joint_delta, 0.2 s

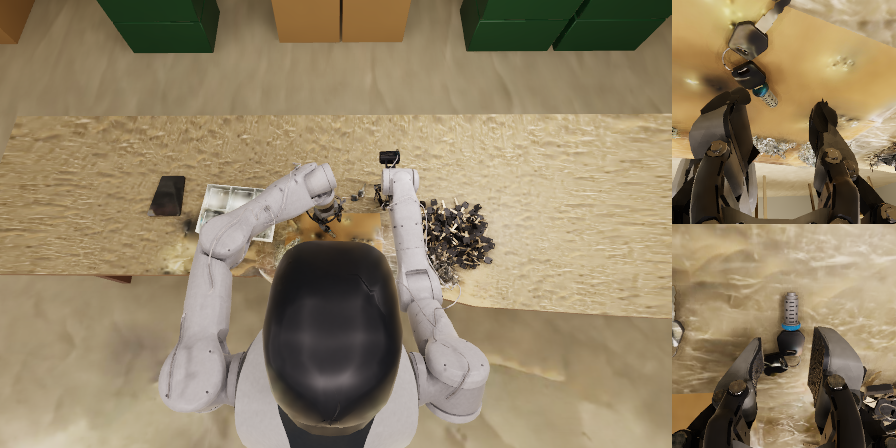R joints -42 -90 81 -63 -91 8 83, 584 -210 45, 34 -6 -94, 0 -100 6, 35. L joints 1 -86 14 -51 -51 57 -50, 459 4 56, -14 -16 -98, 38 -92 9, 41. Camera 68 -20 1160, 33 1 -94, 0 -100 -1

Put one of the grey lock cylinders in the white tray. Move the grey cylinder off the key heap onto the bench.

R475508524491526488480502 L450549617384071503872499
